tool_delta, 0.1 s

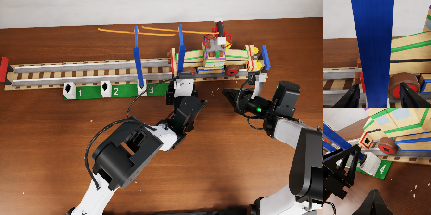R 209 795 375, -75 32 58, 62 63 46, 0. L 59 809 435, -4 18 98, 100 0 4, 42. Camera 899, 0 93 37, 100 0 0

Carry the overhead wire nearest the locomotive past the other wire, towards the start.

R500500500 L501500500500500500501
